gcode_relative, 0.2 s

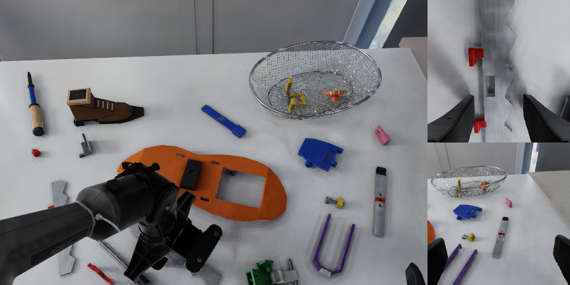R 177 -315 183, 96 -10 -27, -10 -99 2, 100. L 280 69 17, 0 -1 -100, -82 57 0, 47. Camera 83 -6 643, 56 -2 -83, -3 -100 0

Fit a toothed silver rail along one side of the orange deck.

T2 G91 G1 X-0.5 Y-0.8 Z-4.2 A0.0 B0.0 C0.0 S46.3
